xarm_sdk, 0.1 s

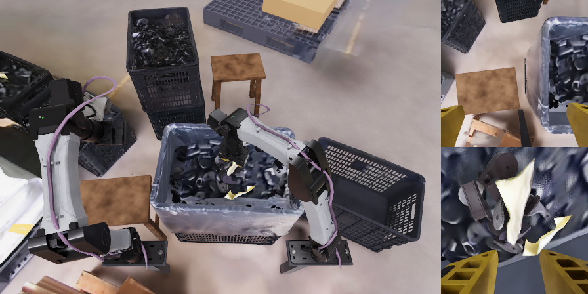R 300 -27 654, 2 -3 -100, -44 -90 1, 38. L 278 352 858, 47 -2 -88, -1 -100 2, 94. Camera -137 22 1464, 52 0 -85, 0 -100 0
right.set_servo_cartesian([299.8, -27.3, 653.5, 179.2, -1.9, -25.8])
right.set_gripper_position(346)
left.set_servo_cartesian([278.2, 351.7, 857.8, 179.0, -27.9, 0.2])
left.set_gripper_position(850)

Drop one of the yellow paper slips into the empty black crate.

right.set_servo_cartesian([297.0, -19.7, 641.4, 179.0, 0.6, -29.3])
right.set_gripper_position(335)
